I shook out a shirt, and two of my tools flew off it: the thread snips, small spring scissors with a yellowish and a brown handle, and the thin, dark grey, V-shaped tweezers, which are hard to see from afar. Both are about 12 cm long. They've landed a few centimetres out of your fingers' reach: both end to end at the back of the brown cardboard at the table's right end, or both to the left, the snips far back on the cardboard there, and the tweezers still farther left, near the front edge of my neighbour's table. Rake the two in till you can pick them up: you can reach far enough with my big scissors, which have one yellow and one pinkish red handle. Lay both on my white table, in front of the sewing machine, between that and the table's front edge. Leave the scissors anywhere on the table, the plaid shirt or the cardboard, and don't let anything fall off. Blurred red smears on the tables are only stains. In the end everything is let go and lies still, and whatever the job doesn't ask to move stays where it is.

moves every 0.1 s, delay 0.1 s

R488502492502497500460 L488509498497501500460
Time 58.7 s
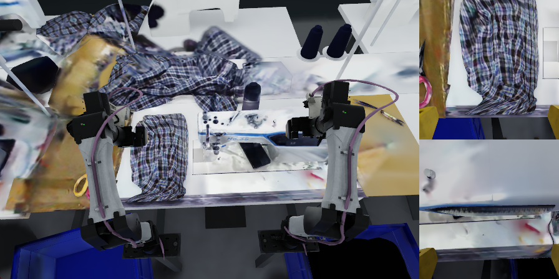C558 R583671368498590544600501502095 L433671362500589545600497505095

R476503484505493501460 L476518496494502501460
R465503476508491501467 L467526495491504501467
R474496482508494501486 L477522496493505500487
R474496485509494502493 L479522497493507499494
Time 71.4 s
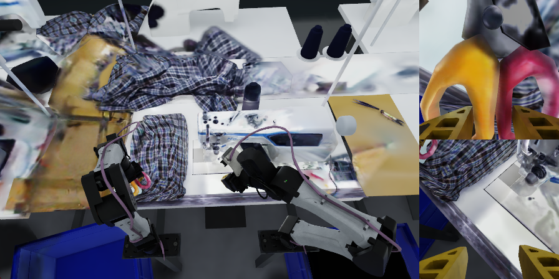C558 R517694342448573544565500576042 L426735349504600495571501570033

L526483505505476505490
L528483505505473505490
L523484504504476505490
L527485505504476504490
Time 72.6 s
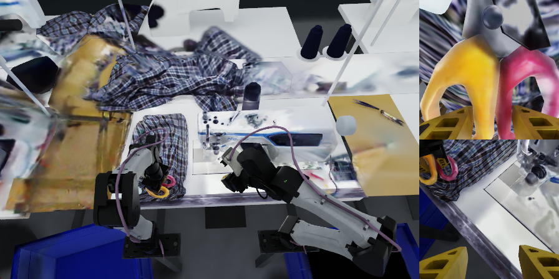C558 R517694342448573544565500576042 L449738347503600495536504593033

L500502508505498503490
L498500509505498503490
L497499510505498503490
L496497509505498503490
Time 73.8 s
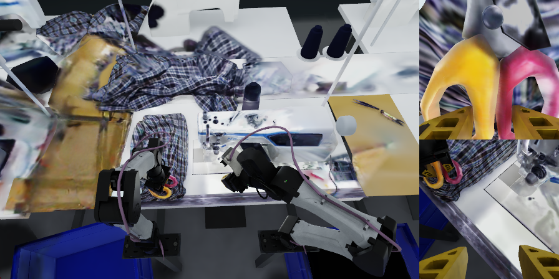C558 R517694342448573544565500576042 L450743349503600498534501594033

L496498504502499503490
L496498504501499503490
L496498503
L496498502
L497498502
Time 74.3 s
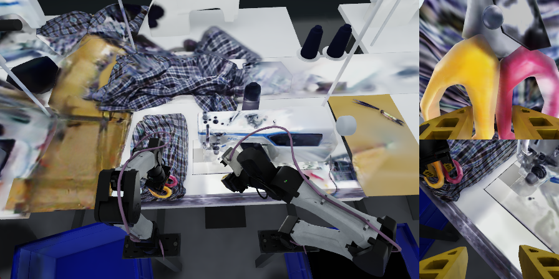C558 R517694342448573544565500576042 L450743349502600499534500594033

L497498502
L497498502
L498498501
L499498501
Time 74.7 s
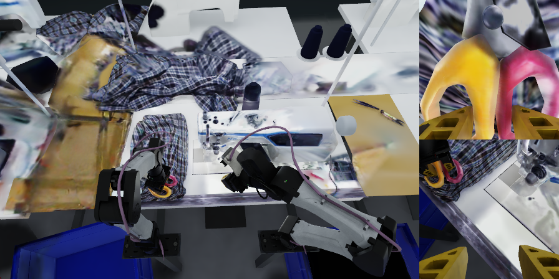C558 R517694342448573544565500576042 L449743349501600499534501594033

hold
hold
hold
hold
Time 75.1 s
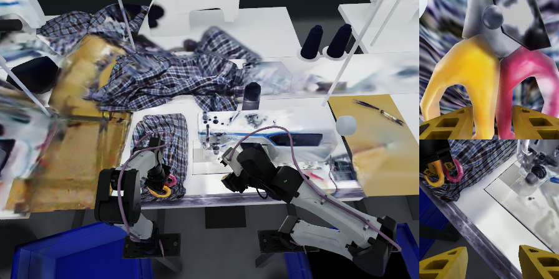C558 R517694342448573544565500576042 L449743350500600499534501594033

L501499499500500499514
L501499499500500499508
L501499499500500499507
L503499499
L503499500
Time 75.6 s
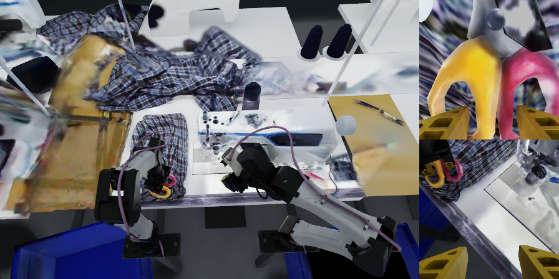C558 R517694342448573544565500576042 L448743349499600499534502594040

L503499500
L503499500
L503499501
L502499500
hold
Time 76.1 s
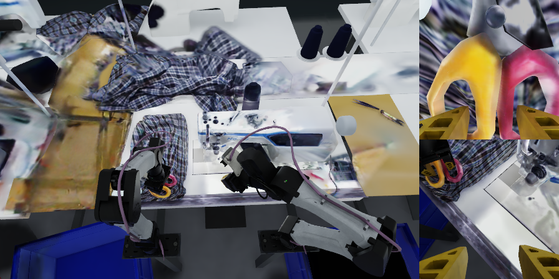C558 R517694342448573544565500576042 L449743349500600499534501594040

hold
hold
hold
hold
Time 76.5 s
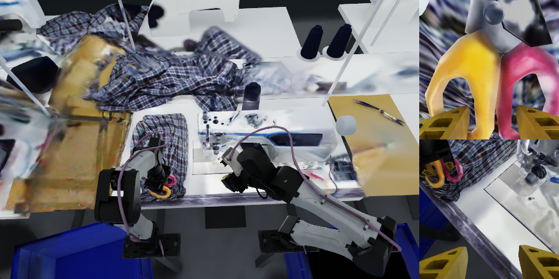C558 R517694342448573544565500576042 L449743349501600499534501594040

L499492500
L500485500
L500477500
L500473502
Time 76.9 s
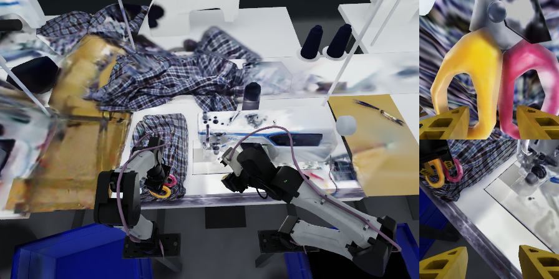C558 R517694342448573544565500576042 L449739349501600500534500594040

L499472500
L499473498
L492469494
L485464492
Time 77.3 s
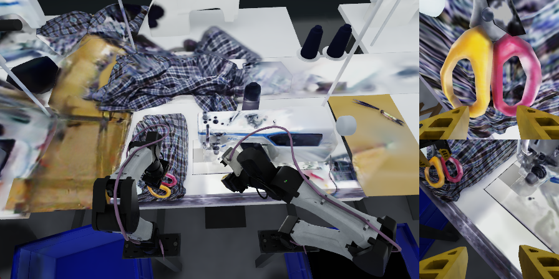C558 R517694342448573544565500576042 L449732350501600501533499594040

L482464491
R486505500500497501500 L481464490498502500500
R472511501500495501500 L481466489497504500500
R459516502501492502500 L480465489497504501500
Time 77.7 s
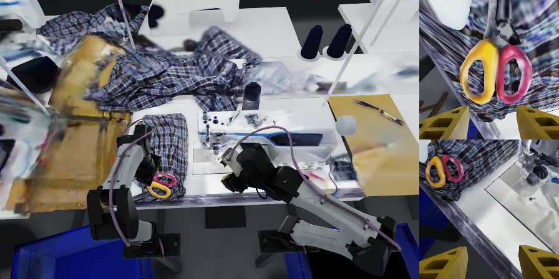C558 R516695342447573543564500577042 L443720349501600502531498595040

R465513504501494503500 L485473490497505501500
R464509505502495505500 L484473492498507501500
R460506506503494506500 L480473493498508502500
R453510505503492506500 L474468496500509503500
